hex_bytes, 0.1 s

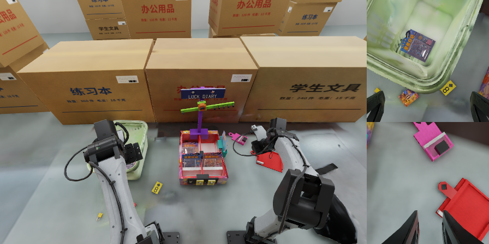R 364 686 451, -3 89 46, 96 -10 27, 29. L -248 549 315, -18 89 41, 92 0 40, 95. Camera 822, -2 73 68, 100 2 0

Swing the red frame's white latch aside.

7C283C81D8327A5732B71800800800800800800060
